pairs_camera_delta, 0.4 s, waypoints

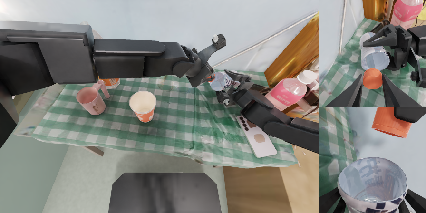R 237 -102 543, -44 -69 57, 28 -71 -64, 70. L 166 -108 476, 75 9 66, 31 83 -47, 32. Base. Camera 521, 0 -50 -87

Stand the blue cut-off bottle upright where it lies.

R: position x=+1 y=-3 z=-2 rotation rx=+2.6 ry=-2.7 rz=+5.7 grip=-5 | L: position x=+4 y=+3 z=+7 rotation rx=+0.3 ry=+0.7 rz=-0.6 grip=-6 | base forward=+0 left=+0 turn_left=+0.0
